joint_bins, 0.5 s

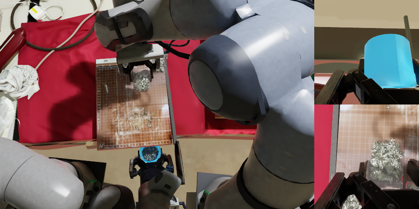R joints 20 26 17 -117 0 120 22, 373 66 61, -39 -12 -91, -26 97 -2, 70. L joints -21 -78 -130 -162 -70 136 -82, 128 12 -12, 74 15 -66, -20 98 0, 72. Camera -1 -26 907, 31 3 -95, 10 -100 0

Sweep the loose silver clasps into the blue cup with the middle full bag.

128 128 128 128 128 128 128 205 128 128 128 128 128 128 128 91
